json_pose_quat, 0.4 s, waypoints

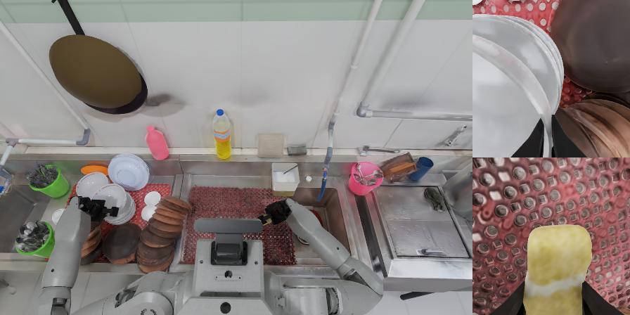R 434 -182 335, 10 26 -96, 86 47 22, 45. L 392 639 446, 18 -1 -98, -98 5 -18, 6. Camera -94 -37 1651, 57 3 -82, 2 -100 -2
{"right": {"position": [0.434, -0.182, 0.335], "rotation": [0.020, -0.498, -0.856, -0.140], "gripper": 0.045}, "left": {"position": [0.392, 0.639, 0.446], "rotation": [0.059, -0.688, 0.720, -0.066], "gripper": 0.006}}

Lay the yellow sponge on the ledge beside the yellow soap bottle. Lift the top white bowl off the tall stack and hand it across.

{"right": {"position": [0.435, -0.182, 0.337], "rotation": [0.015, -0.496, -0.856, -0.143], "gripper": 0.000}, "left": {"position": [0.396, 0.637, 0.450], "rotation": [0.064, -0.686, 0.721, -0.072], "gripper": 0.000}}
